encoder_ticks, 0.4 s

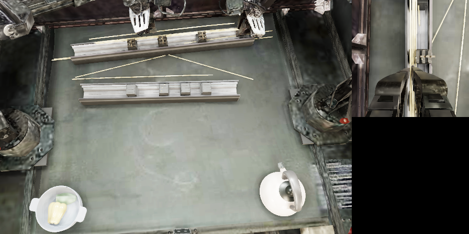R joints -67 11 29 32 44 -91, 315 -253 36, -1 39 -92, -100 -4 -1, 1. L joints 42 26 -5 -18 51 48, 315 39 87, 2 -39 -92, -100 -4 -1, 2. Camera -283 11 831, 36 -2 -93, -8 -100 0
1288,2173,2383,2410,2550,1012,1,2531,2341,1995,1846,2633,2592,2

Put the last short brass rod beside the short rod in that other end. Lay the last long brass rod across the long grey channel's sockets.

1288,2173,2383,2410,2550,1012,0,2531,2356,1992,1846,2631,2594,0
